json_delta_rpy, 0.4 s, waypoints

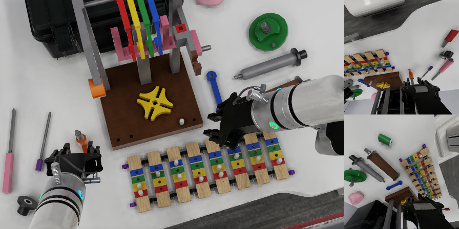R 330 -67 75, 28 42 -86, -86 51 -3, 24. L 355 166 54, 63 -12 -77, 19 98 0, 36. Camera 110 69 822, 32 -9 -94, -27 -96 0

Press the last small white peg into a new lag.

{"right": {"position": {"x": 21.4, "y": 27.8, "z": 5.4}, "rotation": {"roll": -0.4, "pitch": -0.6, "yaw": 0.5}, "grip": 0.42}, "left": {"position": {"x": 0.0, "y": -0.1, "z": 0.0}, "rotation": {"roll": 0.1, "pitch": -0.1, "yaw": 0.0}, "grip": 0.59}}
